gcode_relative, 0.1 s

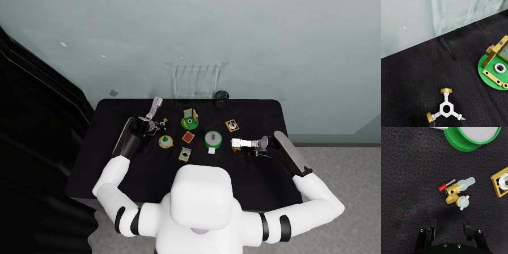R 451 -263 71, 31 25 -92, 95 -4 31, 45. L 582 249 76, 55 -18 -82, -38 -92 -5, 44. Camera -100 23 1249, 50 3 -87, 5 -100 0

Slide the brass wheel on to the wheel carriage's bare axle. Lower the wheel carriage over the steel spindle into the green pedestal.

T1 G91 G1 X0.5 Y1.5 Z0.3 A-2.4 B-1.6 C3.0 S43.7
T2 G91 G1 X0.0 Y0.0 Z0.0 A0.0 B0.0 C0.0 S43.6
